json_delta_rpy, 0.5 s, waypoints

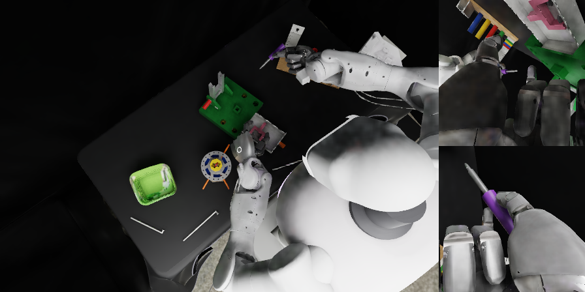R 557 -236 161, 65 70 -31, -19 55 82, 18, tips -41 -83 194, -39 -109 194, -22 -78 94, -2 -80 88, 17 -86 79. L 369 -24 89, 20 -70 -68, 96 28 0, 60, tips -59 62 193, -58 135 194, -27 82 91, -7 83 86, 12 89 76. Camera 222 258 1208, 16 -11 -98, -59 -81 -1

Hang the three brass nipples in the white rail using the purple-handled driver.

{"right": {"grip": 0.00, "thumb": {"thumb_x": 0.0, "thumb_y": 0.1, "thumb_z": 0.0}, "index": {"index_x": 0.0, "index_y": -0.1, "index_z": 0.0}}, "left": {"position": {"x": 26.0, "y": -15.6, "z": 51.2}, "rotation": {"roll": 0.3, "pitch": -0.4, "yaw": 0.0}, "grip": 0.40, "thumb": {"thumb_x": 3.8, "thumb_y": 8.8, "thumb_z": -0.8}, "index": {"index_x": 3.6, "index_y": -9.0, "index_z": -0.5}}}
